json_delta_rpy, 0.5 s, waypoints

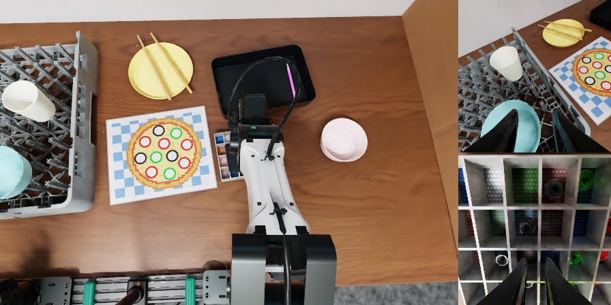R 299 -262 40, 13 3 -99, 13 -99 -1, 15. L 225 211 266, 80 -24 -55, -41 -89 -20, 30. Camera 135 -204 699, 27 -3 -96, -4 -100 2

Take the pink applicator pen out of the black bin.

{"right": {"position": {"x": 23.1, "y": -8.6, "z": 73.3}, "rotation": {"roll": -0.4, "pitch": -3.0, "yaw": 0.1}, "grip": 0.30}, "left": {"position": {"x": 30.8, "y": -33.4, "z": -5.3}, "rotation": {"roll": 12.7, "pitch": -13.4, "yaw": -14.0}}}
